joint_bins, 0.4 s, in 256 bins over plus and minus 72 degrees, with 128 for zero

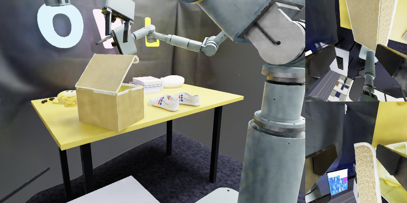R joints 4 100 55 -60 72 60 28, 571 220 325, 9 92 -39, 7 -40 -91, 88. L joints -56 77 -10 -91 -114 119 -96, 383 229 397, -26 25 -93, 17 -94 -30, 87. Camera -455 654 364, 78 -57 -27, -59 -81 -1

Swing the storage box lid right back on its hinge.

135 135 124 132 131 122 136 254 128 128 128 128 128 128 128 253
